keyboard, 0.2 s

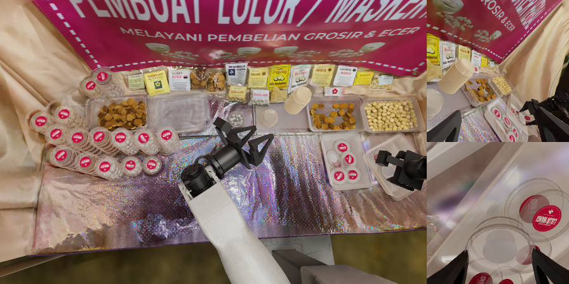R 625 747 120, 10 99 11, 40 -14 91, 62. L 146 581 194, 81 0 59, 42 -70 -57, 73. Base. Camera 775, 3 96 28, 100 -3 0

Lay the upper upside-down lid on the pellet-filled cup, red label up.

R> a3 r16 s3 k1 x2 L> d9 r1 e2
